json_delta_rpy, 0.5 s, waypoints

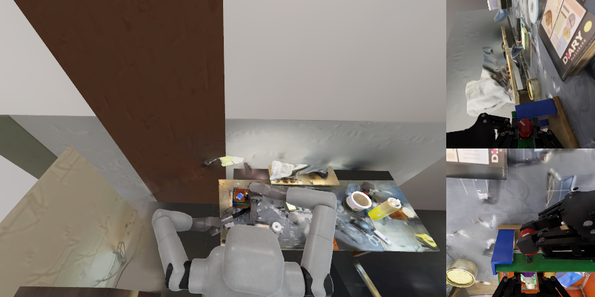R 445 -83 84, 22 -1 -98, 5 100 0, 19. L 388 -80 75, 47 -87 -15, 1 17 -99, 19. Camera -63 66 1197, 65 3 -76, 4 -100 -1

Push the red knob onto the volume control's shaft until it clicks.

{"right": {"position": {"x": -0.2, "y": 0.4, "z": 0.0}, "rotation": {"roll": -0.1, "pitch": -0.1, "yaw": -0.1}, "grip": 0.00}, "left": {"position": {"x": 4.7, "y": 0.5, "z": 1.1}, "grip": 0.00}}
